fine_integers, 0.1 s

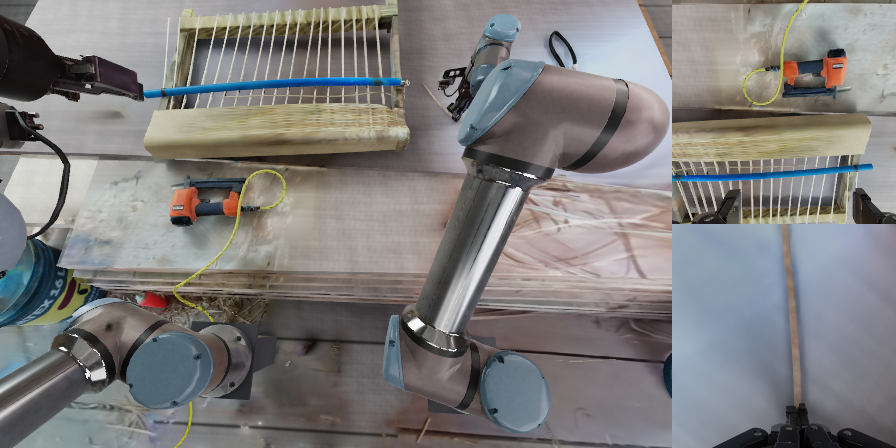R 766 -352 50, 0 0 -100, -61 79 0, 3. L 376 341 540, 50 0 -87, -1 100 0, 88. Camera 75 -2 866, 34 4 -94, 5 -100 -2
76643,-35241,4954,-10168,29718,15,258,37553,34138,53971,-126,26199,16,8755

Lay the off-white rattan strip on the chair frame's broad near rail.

75923,-34879,9281,-10165,29723,21,0,37553,34138,53974,-126,26199,16,8758
